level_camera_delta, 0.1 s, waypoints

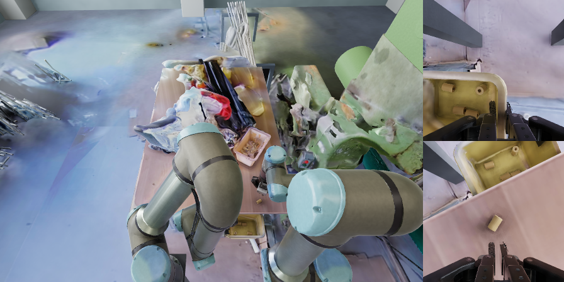R 232 988 472, 0 100 0, -89 0 45, 9. L 59 1083 336, 24 97 0, -97 24 0, 12. Camera 1039, -1 78 62, 100 1 0

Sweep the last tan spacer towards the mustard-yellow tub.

R500522500500501500499 L499500500500500500488
